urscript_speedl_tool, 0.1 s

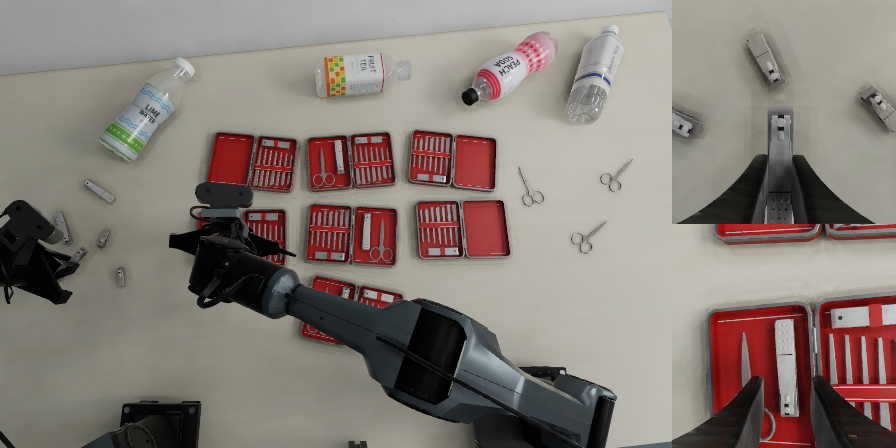R -193 649 140, -22 90 37, 97 25 -3, 27. L -473 654 90, 13 98 16, 79 0 -61, 12. Camera 702, -1 97 24, 100 1 0

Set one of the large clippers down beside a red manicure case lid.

speedl(in_tool([0.051, 0.123, -0.045, -0.12, -0.05, 0.12]), a=5) # right
rq_move(145) # right
speedl(in_tool([0.072, 0.110, -0.016, 0.00, 0.00, 0.00]), a=5) # left
rq_move(255) # left
